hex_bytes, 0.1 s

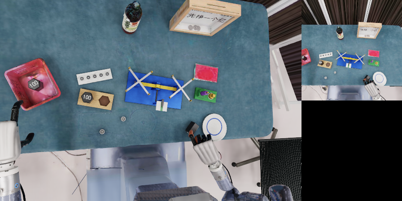R 417 846 -104, -21 84 51, -67 -50 55, 46, tips -15 91 129, -26 135 140, -29 76 89, -43 78 74, -58 79 61. L -208 696 -25, 38 79 49, -13 -48 87, 104, tips 11 65 141, 23 160 143, 23 80 76, 40 82 68, 57 81 60. Camera 894, 25 97 5, 97 -25 0

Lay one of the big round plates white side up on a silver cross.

7F68017FD8008008007BC800800800800800800800800800800800800800800800800800800800800800000800800800800800800800800800800800800800800800
